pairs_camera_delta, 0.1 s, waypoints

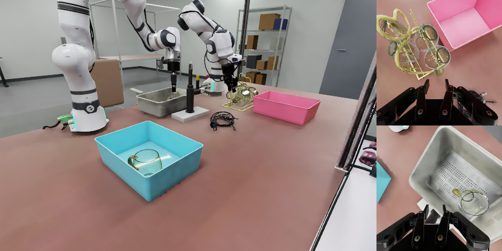R -86 -217 1185, 1 99 14, -5 -14 99, 43. L 276 -226 1228, 27 85 45, 30 37 -88, 46. Camera 429, 1 -91 -40

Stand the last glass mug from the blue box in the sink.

R: position x=-9 y=+20 z=-54 rotation rx=+0.8 ry=+16.2 rz=+8.0 grip=+1 | L: position x=+0 y=+0 z=+0 rotation rx=+0.4 ry=+0.2 rz=-0.2 grip=+1
